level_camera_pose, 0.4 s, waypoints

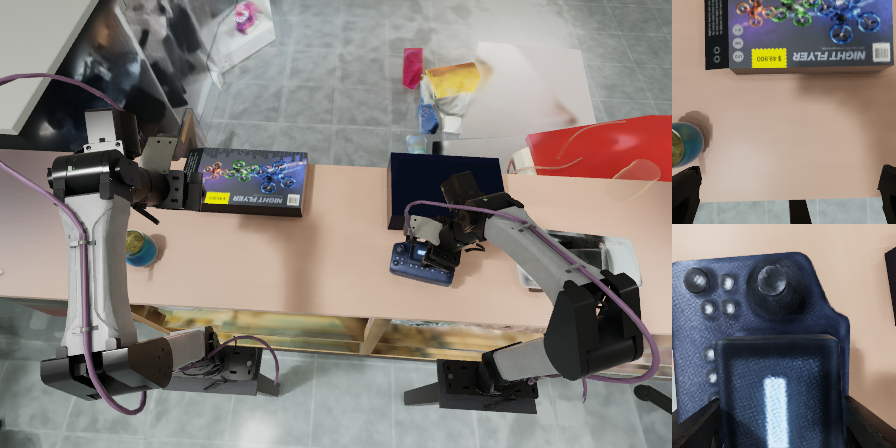R 221 796 333, -29 95 6, 29 3 96, 57. L -300 602 377, 5 89 46, 100 -2 -7, 90. Camera 909, 1 89 46, 100 -1 0
R555699333471595506529503596057 L425651344505589546600498493090

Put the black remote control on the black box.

R555695334468594509529501596052
